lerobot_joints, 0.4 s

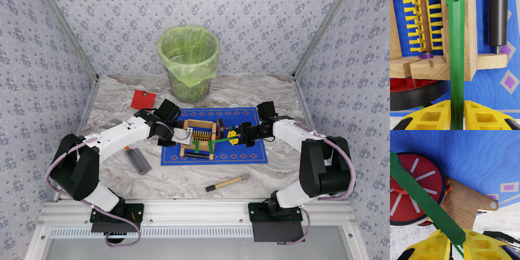R joints 6 90 48 -31 -46 85, 284 -154 93, 13 73 -67, -92 -17 -36, 10. L joints -36 92 63 -40 6 66, 284 85 96, 23 -27 -94, -94 18 -28, 10. Camera -112 -2 853, 50 0 -87, 0 -100 -1
{"right_j1.pos": 6.0, "right_j2.pos": 89.8, "right_j3.pos": 48.3, "right_j4.pos": -31.3, "right_j5.pos": -45.7, "right_j6.pos": 84.6, "right_grip.pos": 11, "left_j1.pos": -35.7, "left_j2.pos": 92.4, "left_j3.pos": 62.8, "left_j4.pos": -40.0, "left_j5.pos": 5.5, "left_j6.pos": 66.4, "left_grip.pos": 10}

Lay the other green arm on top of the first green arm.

{"right_j1.pos": 5.9, "right_j2.pos": 89.8, "right_j3.pos": 48.3, "right_j4.pos": -31.3, "right_j5.pos": -45.7, "right_j6.pos": 84.6, "right_grip.pos": 0, "left_j1.pos": -39.7, "left_j2.pos": 90.3, "left_j3.pos": 60.0, "left_j4.pos": -37.6, "left_j5.pos": 0.8, "left_j6.pos": 54.6, "left_grip.pos": 0}
